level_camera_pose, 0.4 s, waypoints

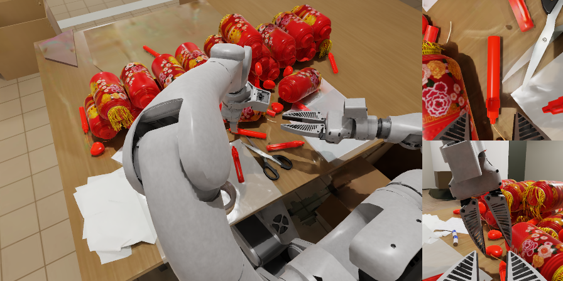R 232 606 508, -94 21 27, 27 0 96, 31. L 85 667 556, 12 95 28, -20 29 -93, 49. Camera 749, 0 81 58, 100 0 0
R558651377406521527527500596031 L521667389512595528480529407049

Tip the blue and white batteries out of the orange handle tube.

R558652377406521527527500596032 L521664388511595527480529407050
